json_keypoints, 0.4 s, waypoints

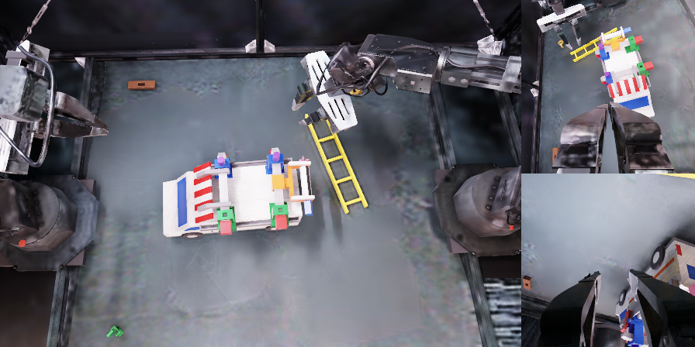R 179 -71 143, 6 33 -94, -92 -36 -19, 24. L 47 233 362, 5 -71 -70, -96 15 -22, 0. Camera -188 29 822, 34 -2 -94, -3 -100 1
{"right": {"points": [171.0, -111.0, 256.2, 198.8, -63.4, 147.4, 158.4, -79.1, 139.1]}, "left": {"points": [41.1, 318.4, 446.3, 37.8, 234.6, 359.9, 57.1, 231.7, 364.3]}}

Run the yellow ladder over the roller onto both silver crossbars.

{"right": {"points": [133.5, -157.4, 200.0, 155.0, -145.8, 80.5, 113.1, -158.5, 79.8]}, "left": {"points": [41.2, 318.5, 446.4, 38.0, 234.8, 359.9, 57.3, 231.8, 364.4]}}
